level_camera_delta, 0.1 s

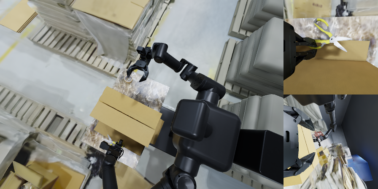R -67 716 287, -46 4 -89, -85 27 45, 95. L -196 1113 -155, 2 98 18, 40 -17 90, 10. Camera 1204, 0 96 27, 100 0 0

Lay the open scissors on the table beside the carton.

R500500500500500500499 L497531495489495499490
